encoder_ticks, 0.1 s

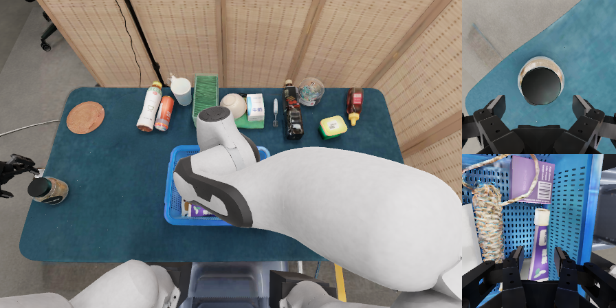R joints 15 7 25 -137 10 128 74, 302 55 117, -32 -3 -95, -94 -7 32, 41. L joints 44 6 13 -134 -1 139 -44, 276 674 146, -2 -1 -100, 83 -55 -1, 85. Camera 146 7 839, 38 3 -92, 9 -100 0
2224,2130,2335,487,2161,3503,2895,41,2548,2117,2198,520,2034,3629,1548,85

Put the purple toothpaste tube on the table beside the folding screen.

2236,2172,2338,449,2158,3579,2893,41,2551,2168,2191,499,2000,3712,1567,85
